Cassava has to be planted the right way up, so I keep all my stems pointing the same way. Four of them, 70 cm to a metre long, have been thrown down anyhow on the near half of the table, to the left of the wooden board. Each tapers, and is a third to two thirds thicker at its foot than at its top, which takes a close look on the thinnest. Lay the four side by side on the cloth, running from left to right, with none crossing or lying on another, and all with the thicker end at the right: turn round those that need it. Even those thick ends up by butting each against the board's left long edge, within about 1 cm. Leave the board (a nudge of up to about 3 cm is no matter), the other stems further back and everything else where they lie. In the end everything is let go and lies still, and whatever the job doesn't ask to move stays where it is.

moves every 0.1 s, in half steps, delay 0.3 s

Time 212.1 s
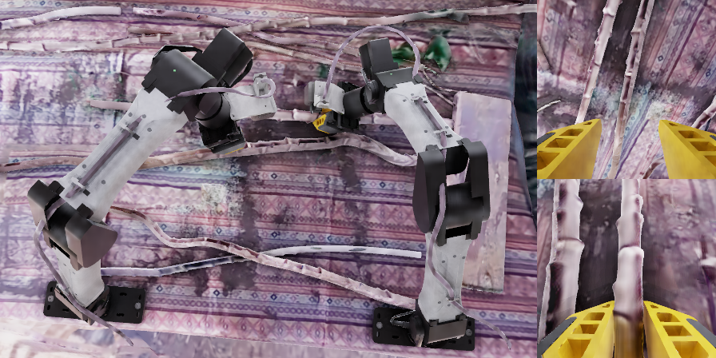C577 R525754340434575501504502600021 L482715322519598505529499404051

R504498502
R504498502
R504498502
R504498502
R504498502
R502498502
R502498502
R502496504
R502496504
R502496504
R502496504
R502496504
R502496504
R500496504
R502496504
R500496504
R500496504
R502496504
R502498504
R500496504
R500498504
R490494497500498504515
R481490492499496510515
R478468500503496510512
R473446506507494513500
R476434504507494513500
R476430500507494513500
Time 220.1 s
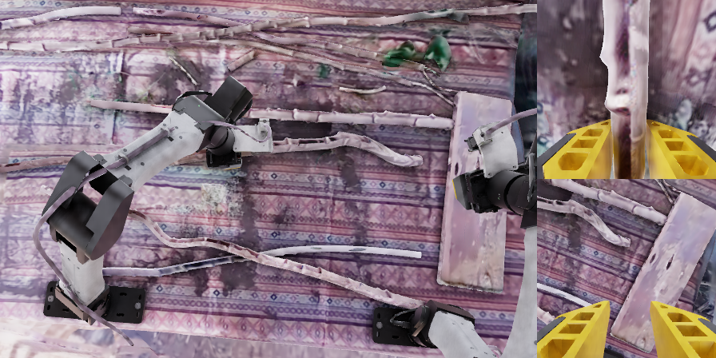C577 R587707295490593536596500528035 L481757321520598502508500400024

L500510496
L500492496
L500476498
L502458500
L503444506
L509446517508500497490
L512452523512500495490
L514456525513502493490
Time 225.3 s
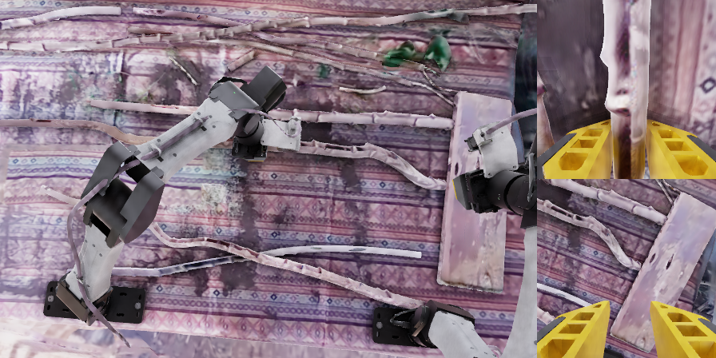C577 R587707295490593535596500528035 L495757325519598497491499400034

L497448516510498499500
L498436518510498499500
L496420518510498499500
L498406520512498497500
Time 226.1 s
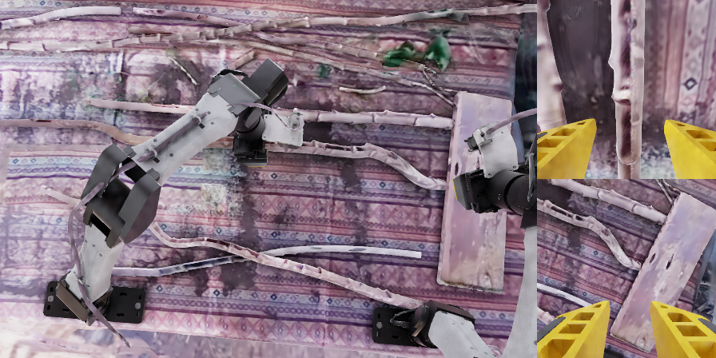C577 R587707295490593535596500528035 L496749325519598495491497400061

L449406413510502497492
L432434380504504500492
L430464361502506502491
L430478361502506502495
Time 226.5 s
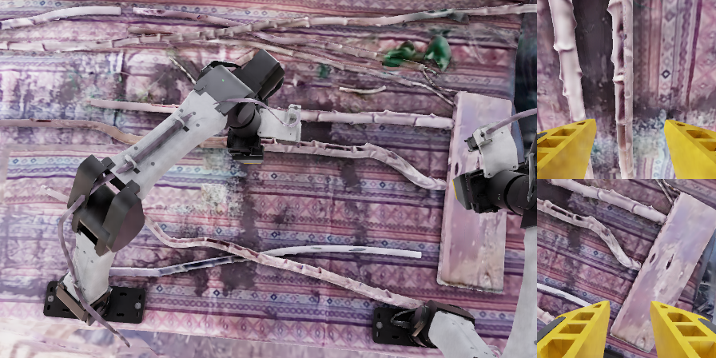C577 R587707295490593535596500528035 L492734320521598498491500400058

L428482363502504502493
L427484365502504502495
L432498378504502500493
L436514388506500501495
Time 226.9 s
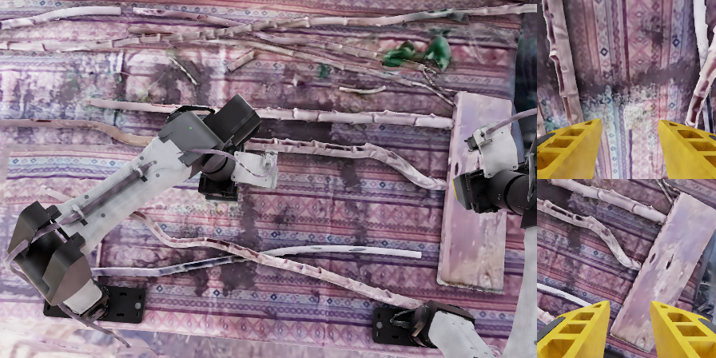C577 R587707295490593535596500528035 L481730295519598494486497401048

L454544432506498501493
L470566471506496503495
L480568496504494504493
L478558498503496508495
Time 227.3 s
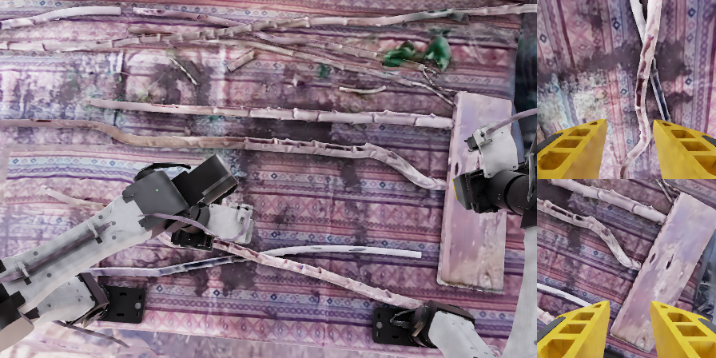C577 R587707295490593535596500528035 L472732275522597493482497402039

L484534503503496506500
L484520503503498508500
L486512505505498506500
L486510505505498506500
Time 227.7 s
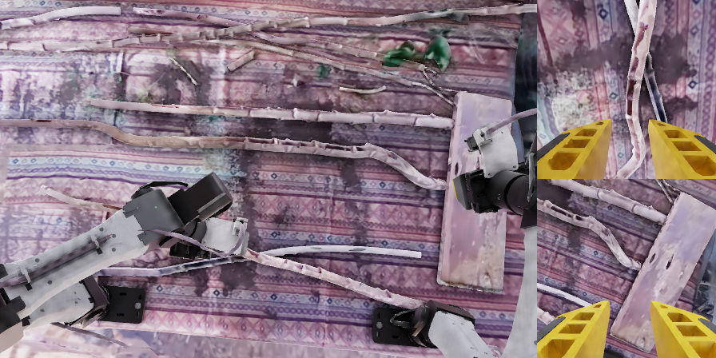C577 R587707295490593535596500528035 L471740274522597494484497401032

L486510505505498506500
L486510505505498506500
L488506505506498505500
L492502505
L496500504
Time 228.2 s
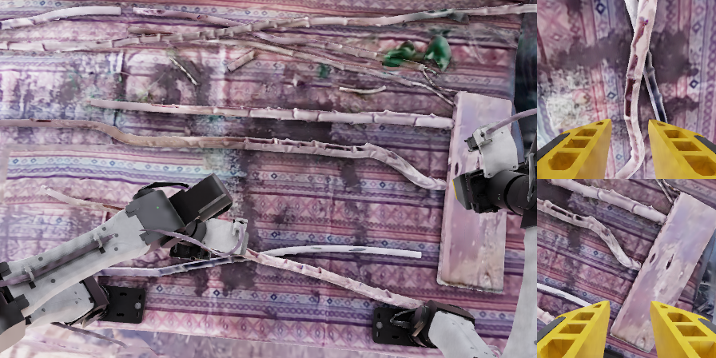C577 R587707295490593535596500528035 L471741274521598494484497401032

L500498504
hold
L500496500
L500496498
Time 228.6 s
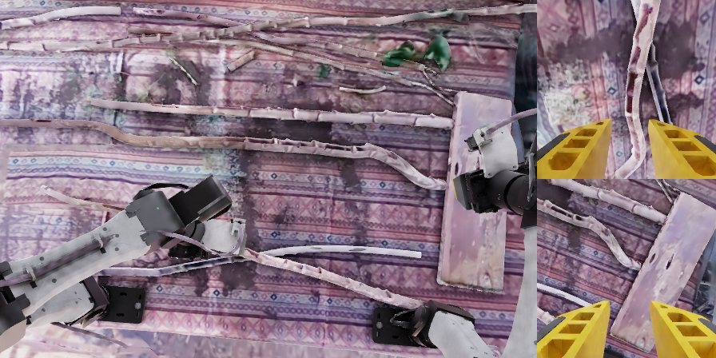C577 R587707295490593535596500528035 L470742274519598496485499401032

hold
hold
hold
hold
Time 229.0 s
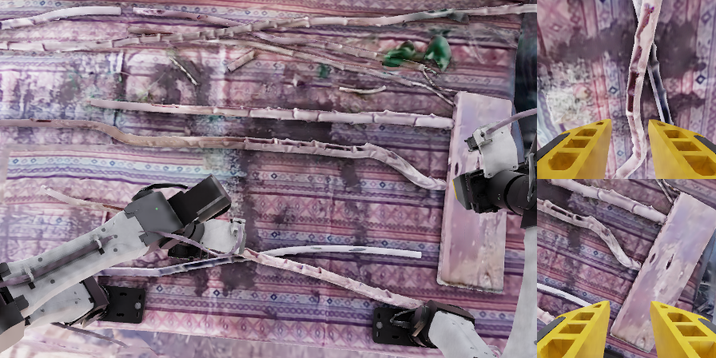C577 R587707295490593535596500528035 L470742274520598496485499401032

L498520498500494500500
L494540495500486500500
L491552493498488502500
L490554495498490504500
L494546499498494504500
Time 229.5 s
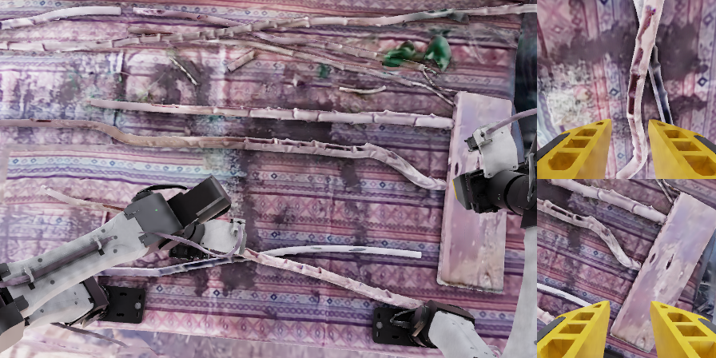C577 R587707295490593535596500528035 L470745274521598498487500401032

L494542497497496506500
L494536497497498506500
L494532497497500506500
L494524499497500506500
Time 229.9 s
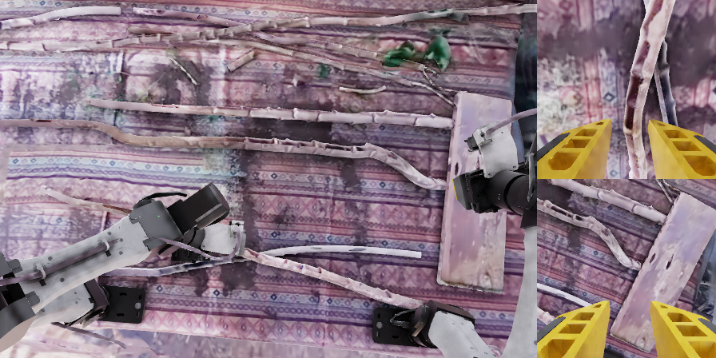C577 R587707295490593535596500528035 L469751274522597499491501400032

L494520499497500506500
L496514500
L496512500
L496512500
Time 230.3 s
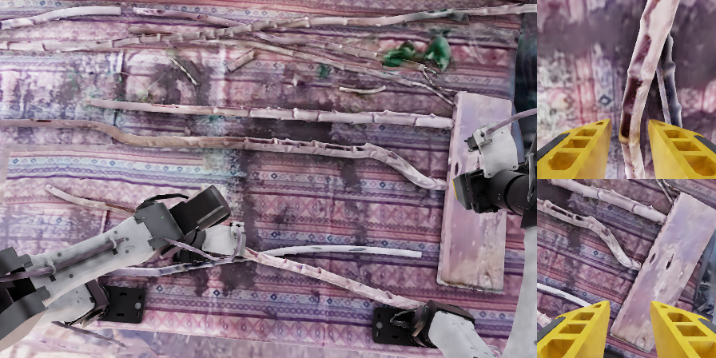C577 R587707295490593535596500528035 L469754274522598498491500400032

L496512500
L496508500
L498504500
hold
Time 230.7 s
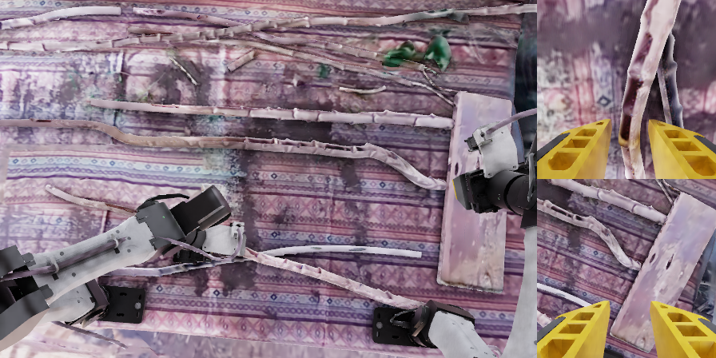C577 R587707295490593535596500528035 L469755274521598498491500400032

hold
hold
hold
L500510500
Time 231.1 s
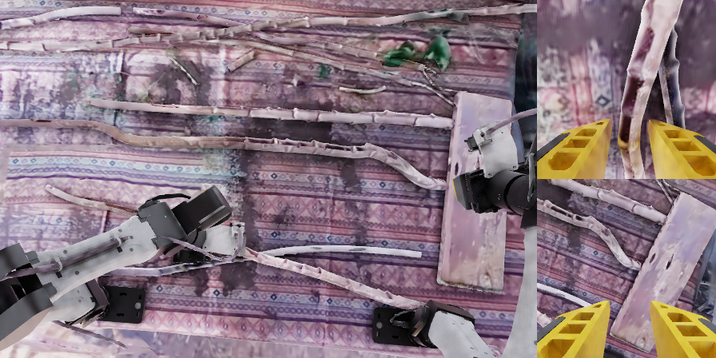C577 R587707295490593535596500528035 L469756274520598498491499400032

L500522500
L496520498498500502468
L496510498498500502468
L498502500500500500480
L498502500500498500480
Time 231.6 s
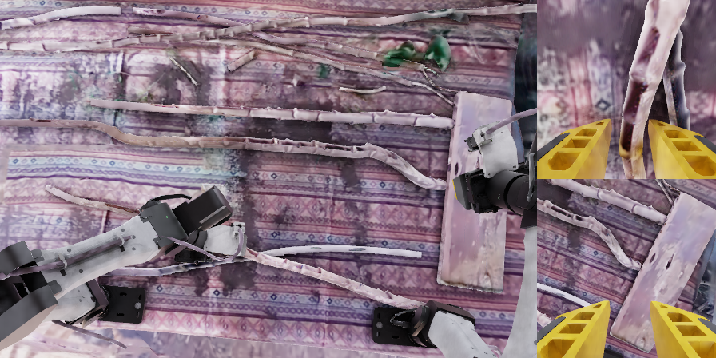C577 R587707295490593535596500528035 L469758274520598497491499400021

L498502502500498500480
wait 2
L506470505502500496490
L515438509505500492490
L509428507503500494490
L513426507503500494490
L523440510505500490490
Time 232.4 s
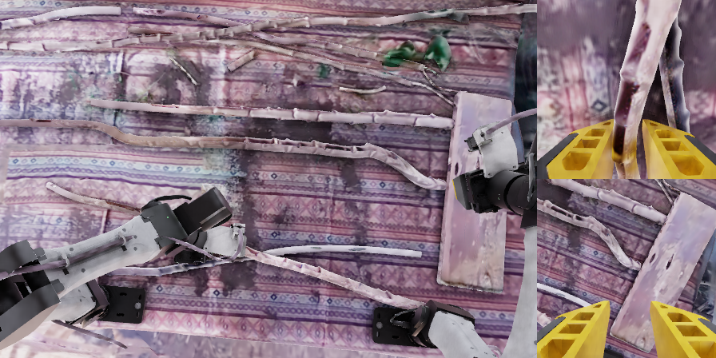C577 R587707295490593535596500528035 L467757273517598496491498400021

L529454513505500486490
L529462515505500486490
L529462513505500486490
L529462513505502486490
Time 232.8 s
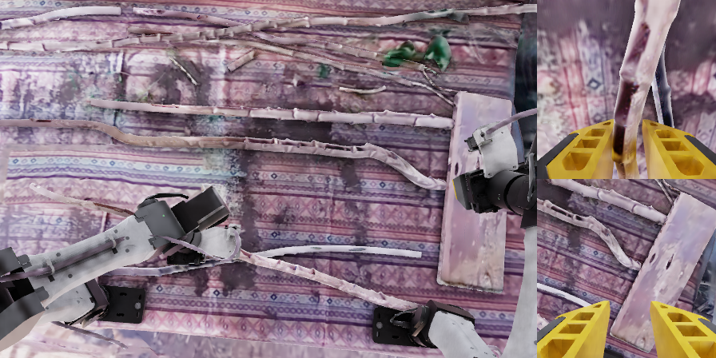C577 R587707295490593535596500528035 L465753272514599495491496400021

L529462513505500486490
L525468510505500486490
L514480503501500492490
L506492499
L504498496
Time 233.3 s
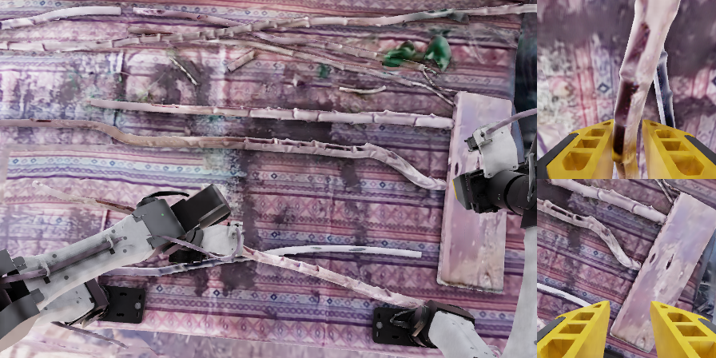C577 R587707295490593535596500528035 L468749274518598498491500400021

L502500496
hold
hold
hold
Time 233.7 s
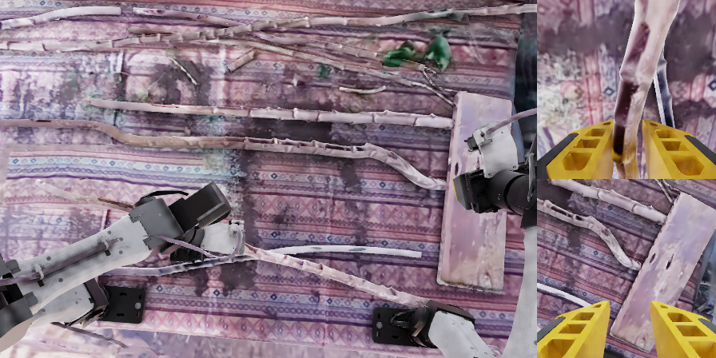C577 R587707295490593535596500528035 L469748274519598498491499400021

hold
L502502520500494500490
L504502541500486500490
L508502571500476500490
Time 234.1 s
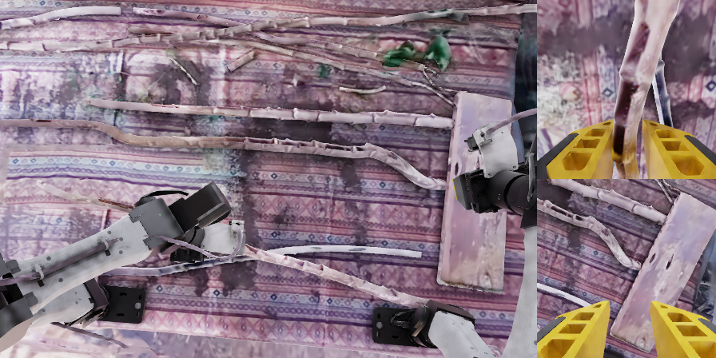C577 R587707295490593535596500528035 L469748273520598497491499400021

L510506589500470502490
L513508606500468502490
L516508618500470502490
L515508608502488502490
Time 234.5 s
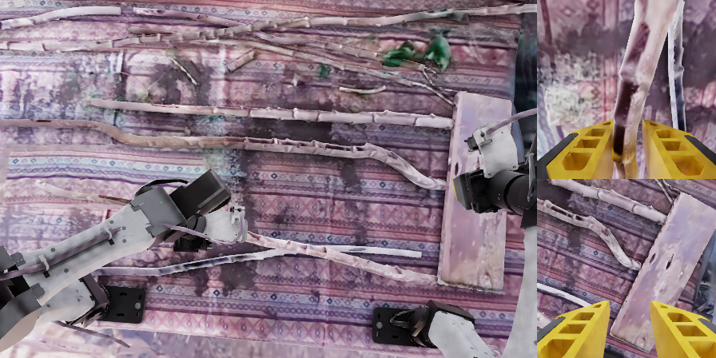C577 R587707295490593535596500528035 L470747282520598499501499400021

L512510589502508502490
L515534562500518504490
L520560546500522504490
L522560520498518504490
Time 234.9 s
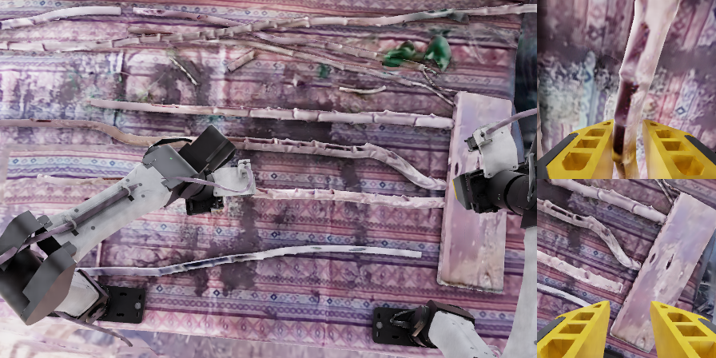C577 R587707295490593535596500528035 L474747301521598502514499401021

L524544504498512502490
L522522500500508500490
L522514502
L516516497
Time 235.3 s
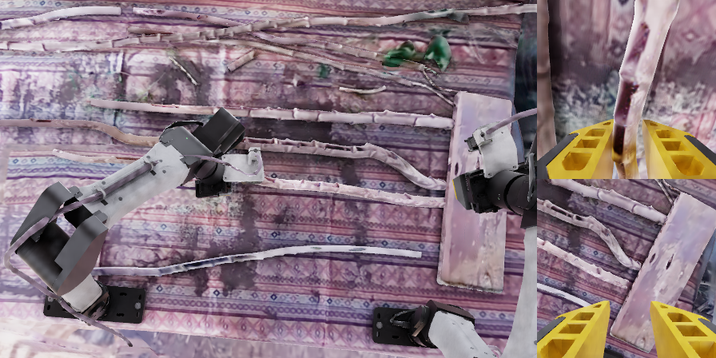C577 R587707295490593535596500528035 L477755306519598500507498400021

L510520497
L506520497
L504520498
L504518498
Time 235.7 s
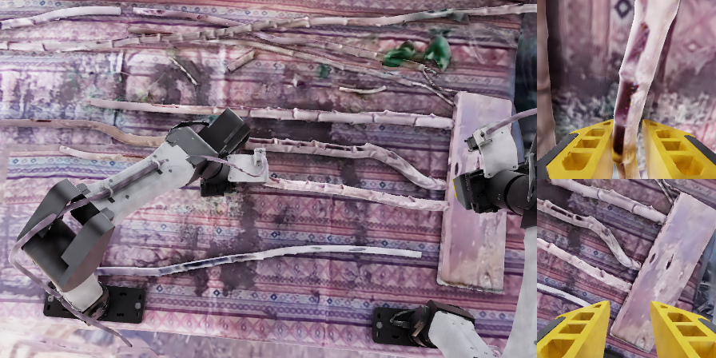C577 R587707295490593535596500528035 L480755306520598501505500400021

L502518496
L500516496
L500516496
L500516496
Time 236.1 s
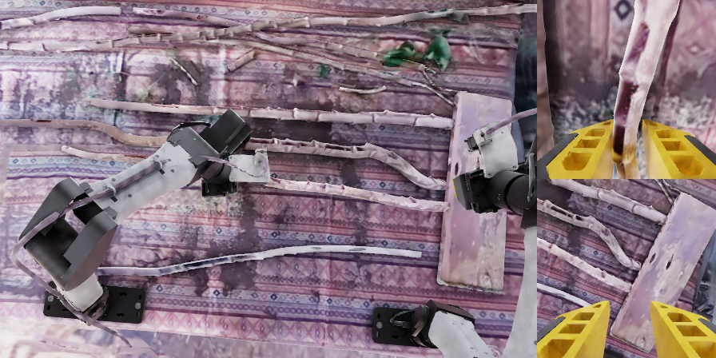C577 R587707295490593535596500528035 L480756306520598501505500400021

L500516496
L499514494
L498510496
L498506496
L498504498
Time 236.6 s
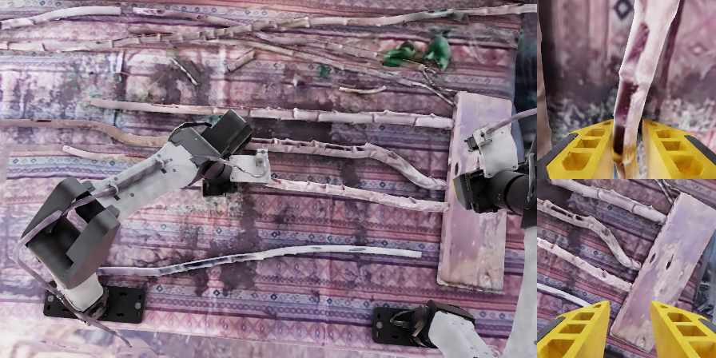C577 R587707295490593535596500528035 L480757306520598500504499400021

L496504496
L496504498
L492504495498500504539
L487504493497500506539
L488486495500500504527
L488472497502500502500
